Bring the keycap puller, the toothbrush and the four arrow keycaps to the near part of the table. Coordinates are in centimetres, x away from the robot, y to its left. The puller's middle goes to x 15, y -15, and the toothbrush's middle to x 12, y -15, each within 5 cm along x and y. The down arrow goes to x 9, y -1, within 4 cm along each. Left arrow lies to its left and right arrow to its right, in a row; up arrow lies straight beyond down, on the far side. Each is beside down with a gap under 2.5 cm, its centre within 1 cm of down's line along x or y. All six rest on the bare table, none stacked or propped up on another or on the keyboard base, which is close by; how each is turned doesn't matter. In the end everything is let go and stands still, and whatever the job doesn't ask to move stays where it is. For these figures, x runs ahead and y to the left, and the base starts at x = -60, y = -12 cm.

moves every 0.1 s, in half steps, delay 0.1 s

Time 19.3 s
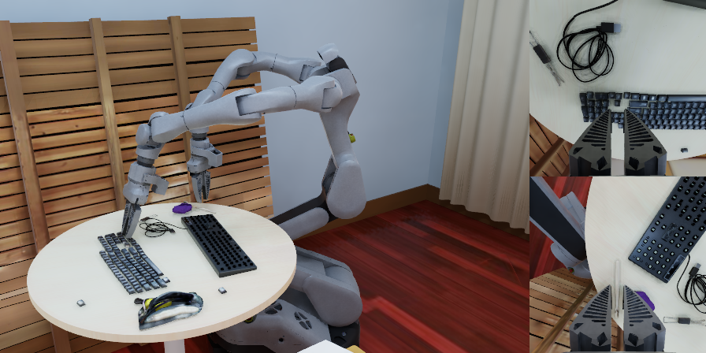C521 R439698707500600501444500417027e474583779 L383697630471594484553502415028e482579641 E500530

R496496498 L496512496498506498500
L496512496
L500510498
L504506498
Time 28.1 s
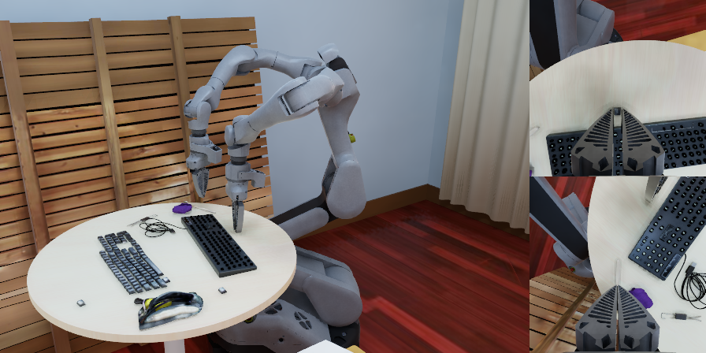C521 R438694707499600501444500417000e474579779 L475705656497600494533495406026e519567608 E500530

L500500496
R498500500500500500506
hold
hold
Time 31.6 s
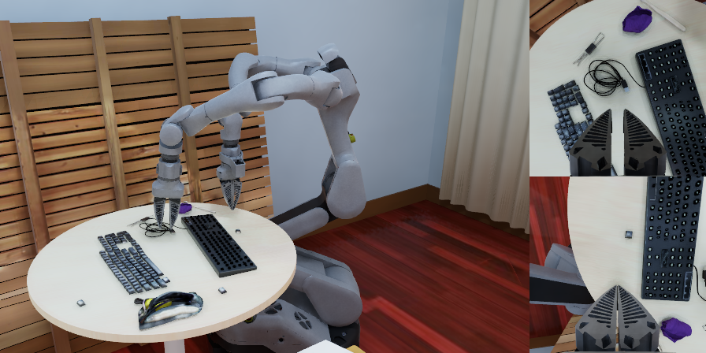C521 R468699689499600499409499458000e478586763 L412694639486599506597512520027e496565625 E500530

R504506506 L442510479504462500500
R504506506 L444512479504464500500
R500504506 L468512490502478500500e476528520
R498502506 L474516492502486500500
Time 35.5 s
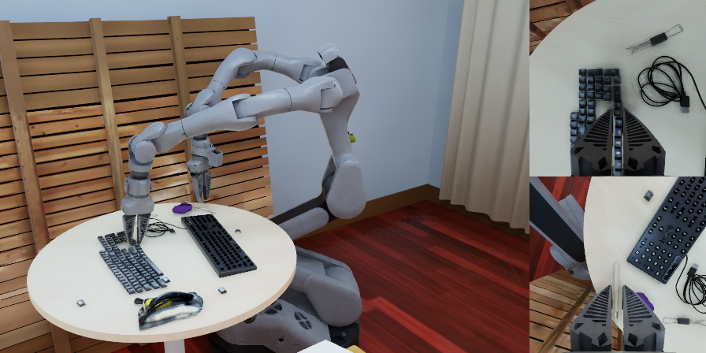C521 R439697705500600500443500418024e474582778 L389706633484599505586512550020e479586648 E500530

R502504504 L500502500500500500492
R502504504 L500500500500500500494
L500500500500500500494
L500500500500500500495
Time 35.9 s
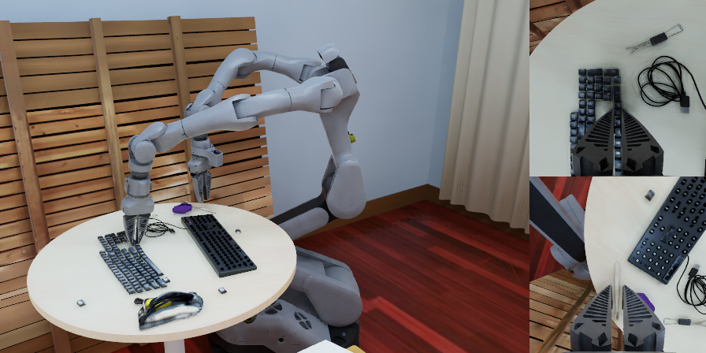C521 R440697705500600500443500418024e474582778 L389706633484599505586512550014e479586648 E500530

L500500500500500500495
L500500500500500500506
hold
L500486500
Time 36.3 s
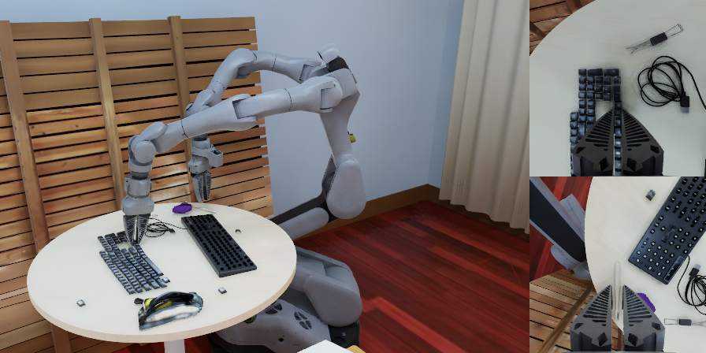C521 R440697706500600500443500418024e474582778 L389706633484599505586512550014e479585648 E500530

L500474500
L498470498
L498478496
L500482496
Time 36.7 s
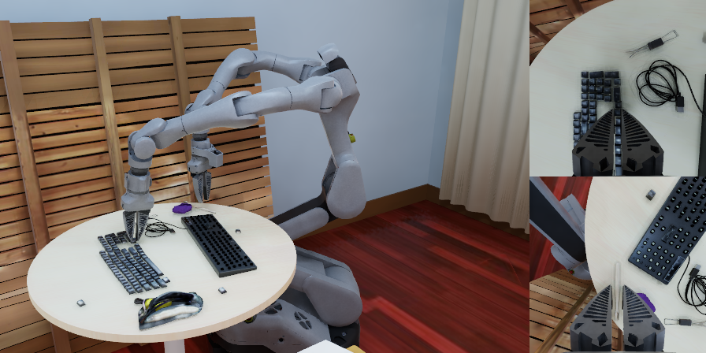C521 R440697706500600500443500418024e474582778 L389702634484599505586512550014e479583647 E500530

Re502486496 L502484496
Re502484494 L500484494
R498494494 L500486494
L500486494
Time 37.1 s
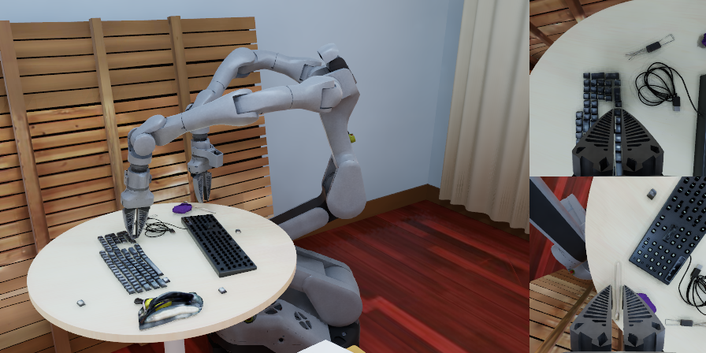C521 R440698706500600501443501418024e474581777 L389699634484599506586511550014e480581646 E500530

L500486494
L500486494
L502492494
L502496494
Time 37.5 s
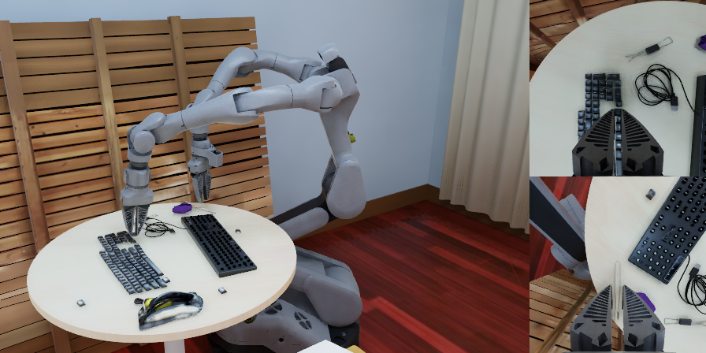C521 R439697706500600500443500418024e475581777 L389697634484599506586511550014e480580645 E500530

L500496492
L498496492
L498496492
L500498496
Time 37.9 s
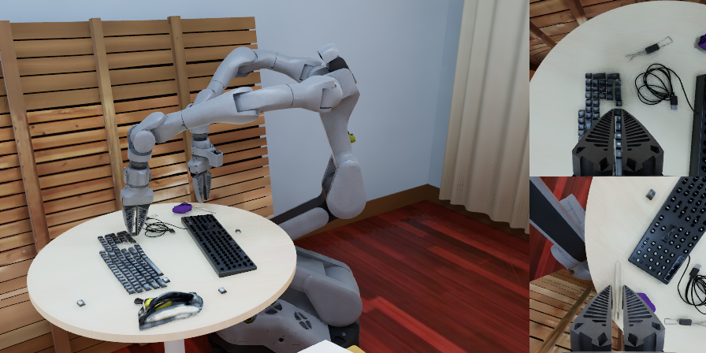C521 R440697706500600500443500418024e475580777 L389697633484599505586511550014e480579644 E500530

hold
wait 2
R500522500 L528494508
R498542498 L556488517
R500542500 L554482517502502500500
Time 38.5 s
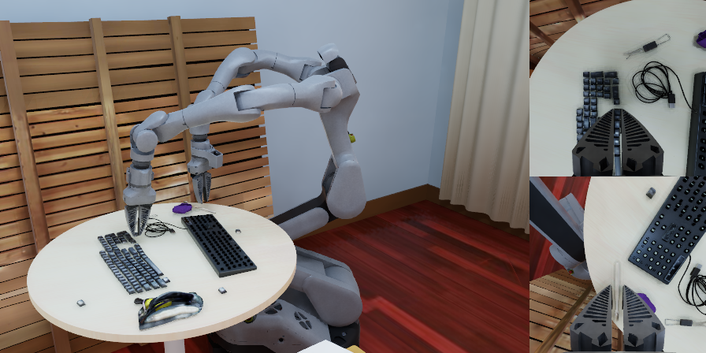C521 R439701706500600500443500418024e475582777 L395697635484599504586512550014e484576639 E500530

R502530500 L554486515500502498500
R500522500 L562494519500502498500
R500518502 L566496523500504498500
R500514502 L568496523
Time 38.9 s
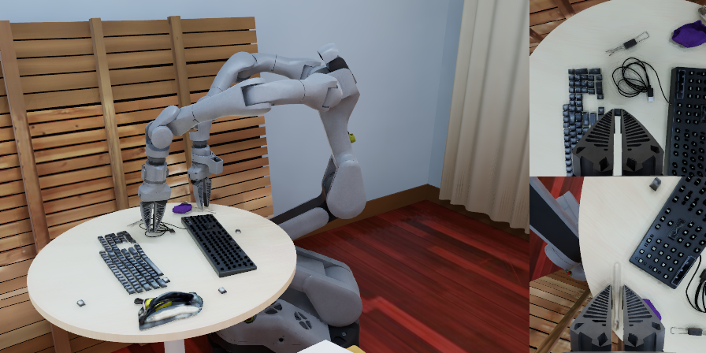C521 R440705705500600500443500418024e474585776 L407696638486599503587511547014e492569629 E500530

R498510502 L570494523500502496500
R498508502 L570496523500504496500
R498508502 L566496523e540502458
R498506502 L570496523500504498500e542506460
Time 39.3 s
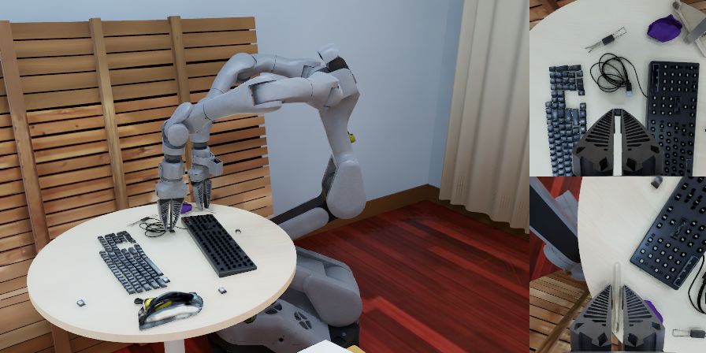C521 R440706705501600500443500418024e474586776 L420695642487599503589510545014e499566621 E500530

R498506502 L572502519500504496500
R498504502 L570500521500502496500
R498504502 L568498521498502496500
L570498523500504496500
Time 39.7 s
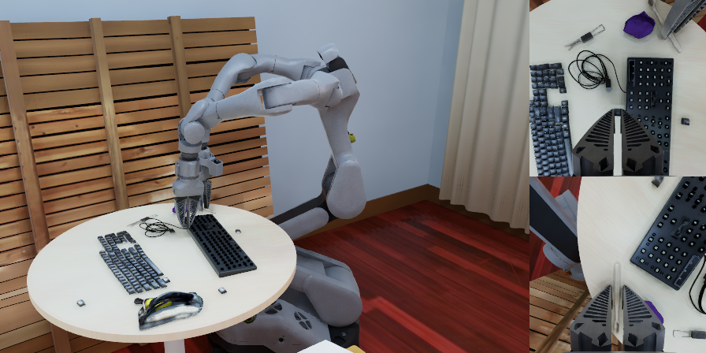C521 R439706706500600500443500418024e474586776 L435695646490600502590508543014e507567615 E500530

L570498523500504498500
L570498521500504498500
L570500523
L568498523500502496500
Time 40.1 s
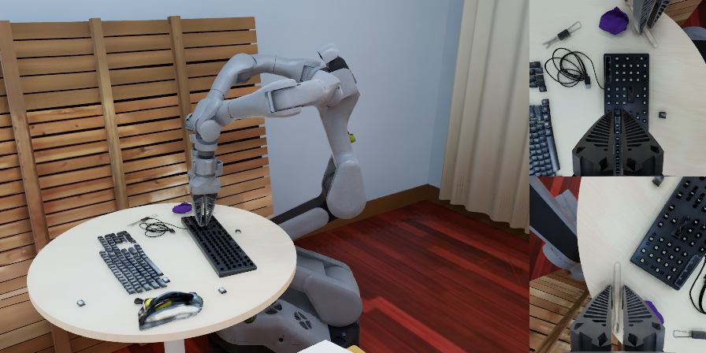C521 R439707706500600500443500418024e474587776 L449695650492600502592507540014e513567611 E500530

L572498523498504496500
L570500521
L572500523500504496500
L574500523500504494500e518492494
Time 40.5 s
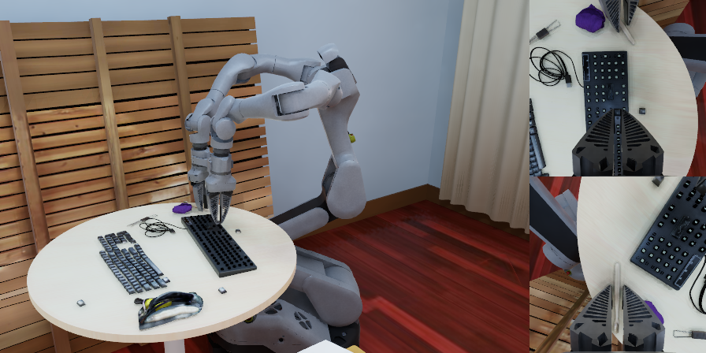C521 R439707706500600500443500418024e474587776 L463695654494600501593505537014e518568608 E500530

L570498521e516488496
L556494521498504500500
L556500521
L556506519498504498500
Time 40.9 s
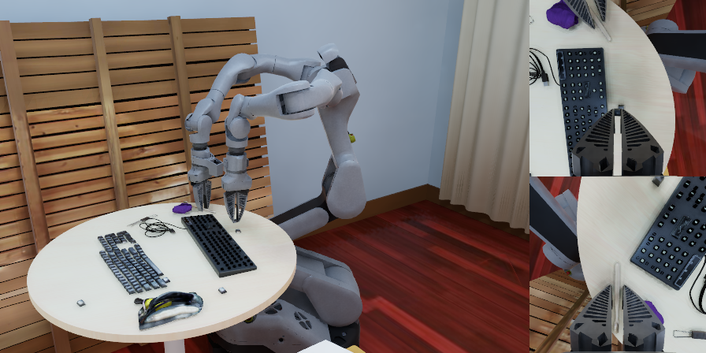C521 R439707706500600500443500418024e474587776 L476696658496600499594504535014e521568607 E500530

L546508514
L528520508
L516528504e488490508
L514528506e484484512
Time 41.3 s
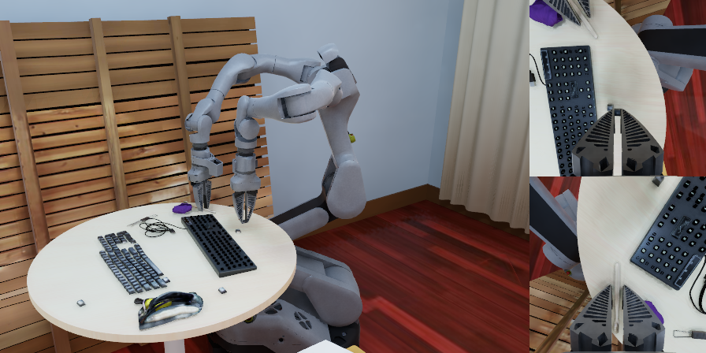C521 R439707706500600500443500418024e474587776 L485701659499600499594501534014e521569607 E500530

L484510506
L494512506
L504512506
L506512504e486480512
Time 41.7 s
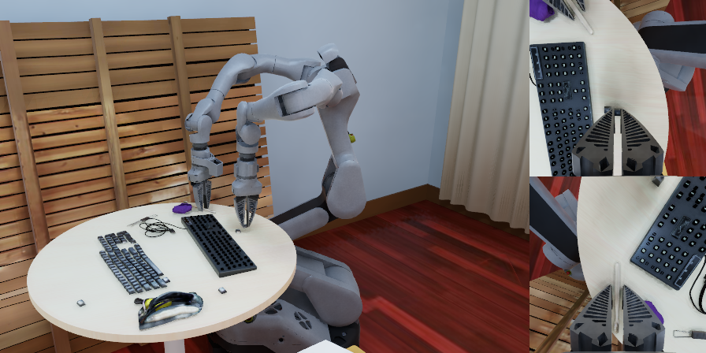C521 R439707706500600500443500418024e474587776 L483702659497600498594504534014e519567608 E500530

L504512504e484472516
L482500504
L490504504
L498510504
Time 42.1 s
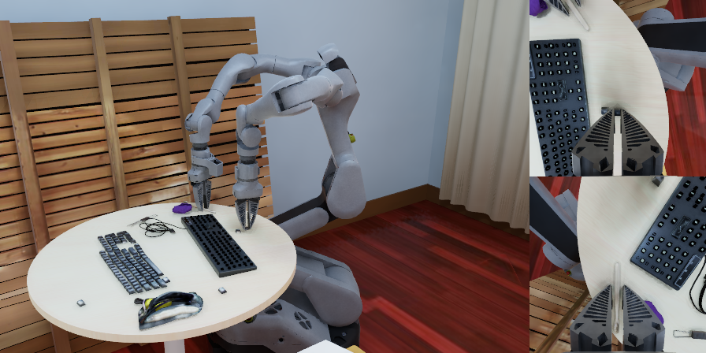C521 R439707706500600500443500418024e474587776 L483704659497600499594503534014e516564610 E500530

L502510504e484476518
R500500500500502500495 L504506504502500498515e486474516
R500500500500502500495 L490494504502502502516
R500500500500500500492 L492496504500500502510
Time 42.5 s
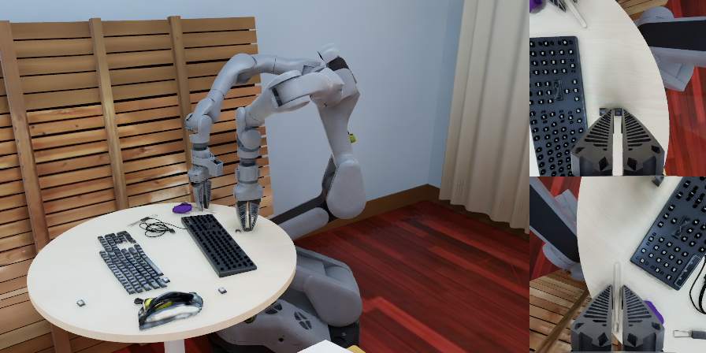C521 R439707706500600500443500418018e474587776 L483706659497600499594503534027e514562612 E500530

R500500500500500500492 L496498506
R500500500500500500493 L502502504
R500500500500500500495
R500500500500500500495
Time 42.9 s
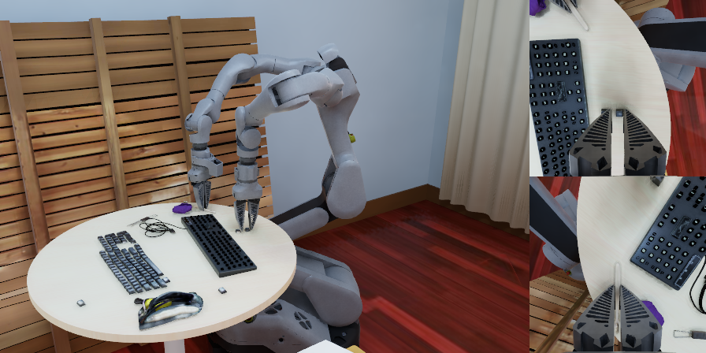C521 R439707706500600500443500418009e474587776 L483706660497600499594503534027e514562612 E500530

R500500500500500500495
R500500500500500500495
R500500500500500500495
R500500500500500500506
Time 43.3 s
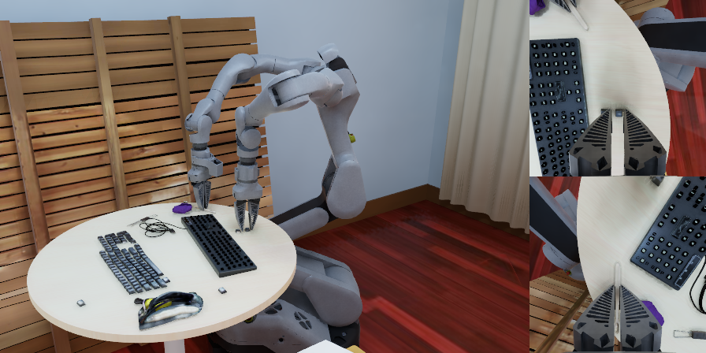C521 R439707706500600500443500418009e474587776 L483706660497600499594503534027e514562612 E500530

hold
hold
hold
hold
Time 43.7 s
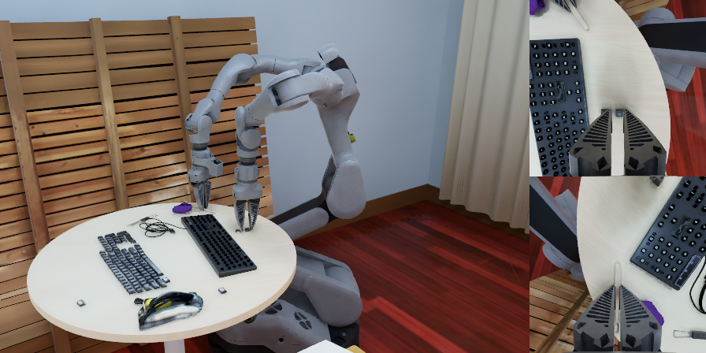C521 R439707706500600500443500418009e474587776 L483706660497600499594503534027e514561612 E500530

hold
L500492500
L500484500
L486460494
L474442488e524452506
L466446486500498502500e522452508
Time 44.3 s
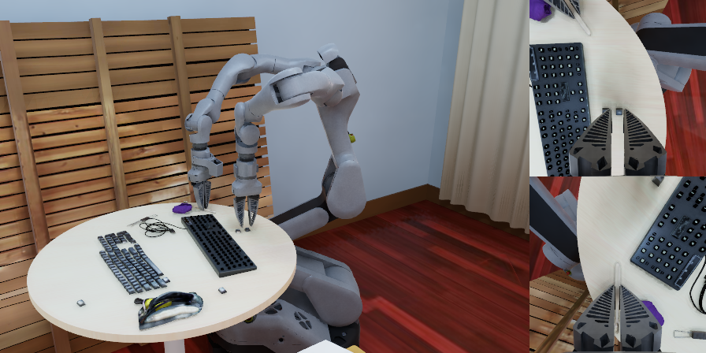C521 R439707706500600500443500418009e474587776 L482698659499600500594501535027e516558613 E500530

L442466483500498506500
L430486479502496506500
L428496475502496504500
L430498475500496504500
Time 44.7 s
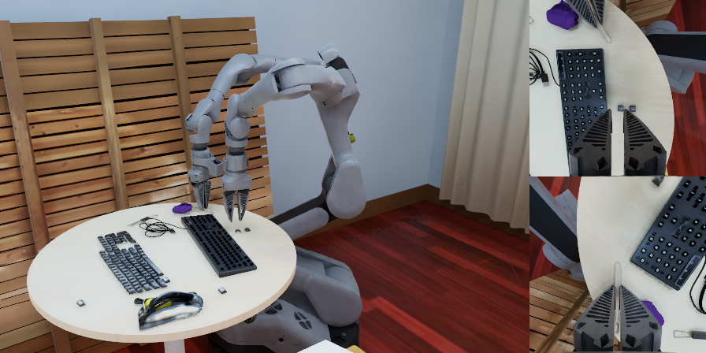C521 R439707706500600500443500418009e474586776 L470695656496600501593503537027e516553615 E500530

R504476498500502500500 L432500475500496504500
R508452496500504500500 L432502473500496502500
R508436490498506500500 L434502475500496502500
R526454480498516502500 L436502475500496502500e480512506
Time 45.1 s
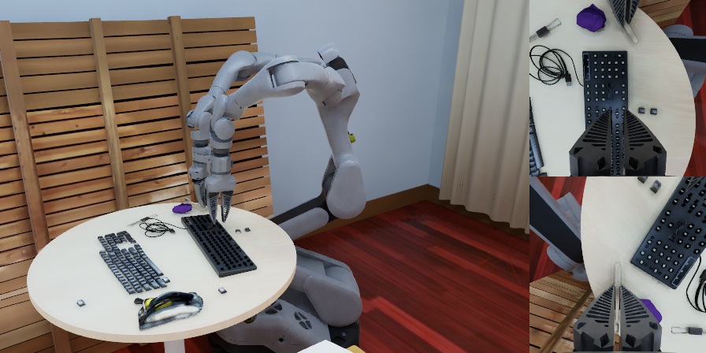C521 R442700705500600500440500420009e475582775 L454694651493600501592506540027e511553618 E500530

R546474468500526502500 L436502475502496502500e480516506
R556488463500530500500 L442508473502494502500
R560494461500530500500 L436504475
R560496461500530500500 L436504475500496502500
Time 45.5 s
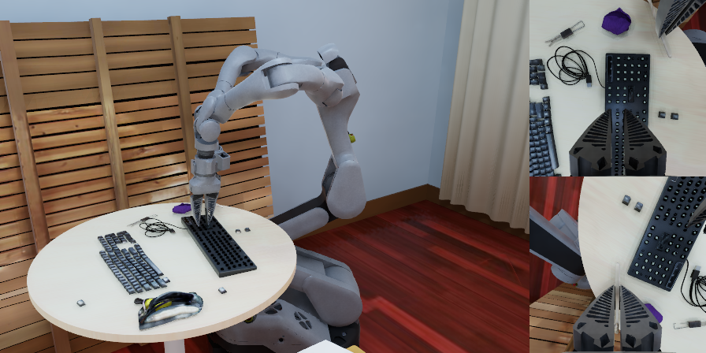C521 R451698699500600500426500433010e475580772 L442695647492600503590506543027e507554620 E500530

R562498463500530500500e504524468 L436504475
R564500463500530500500e506536466 L436504475500496502500
R570504467502532498500 L434504475500496504500e472520516
R556522475502524498500 L434504473500496502500e472522516
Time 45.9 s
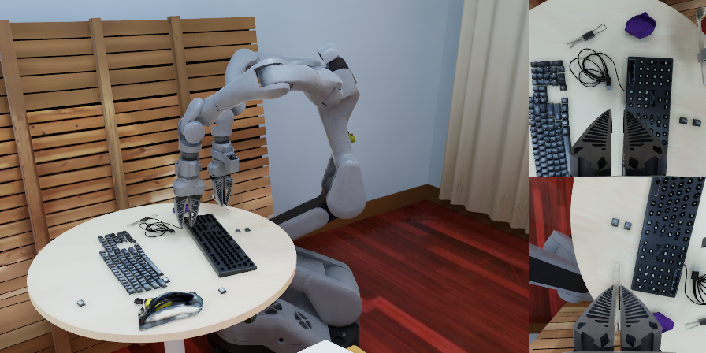C521 R463697691499600500413499451010e477585766 L428694643489599503589509546027e501556624 E500530

R540540480500516498500 L438508471500496500500
R536542480500514498500 L440508473500496502500
R526530486500508498500 L438506475500496502500
R516520492 L436504473500496502500
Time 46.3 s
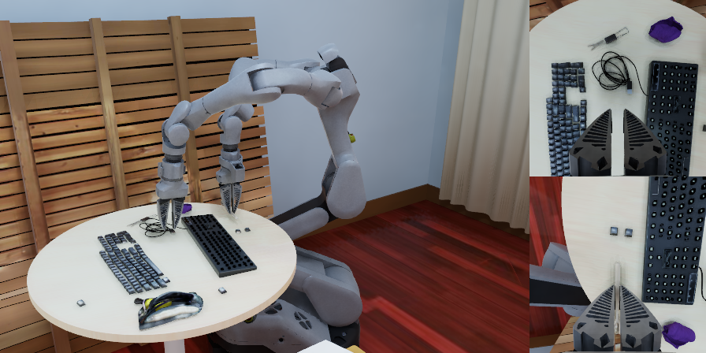C521 R469704688499600501409499459010e478591761 L415694638487599504587509549027e494561629 E500530

R506516496 L438506473
R504512498 L442510477500498502500
R502508500 L450514482
L462516482
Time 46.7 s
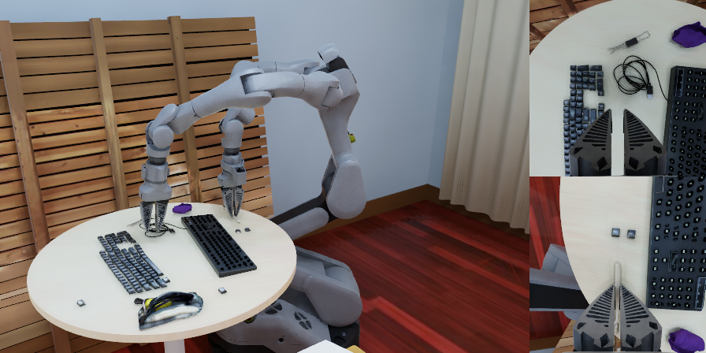C521 R470706688500600500409500459010e479594760 L402695634485599505585511551027e488566636 E500530

L470512486
L476510488500500500500
L484508492
L488508492
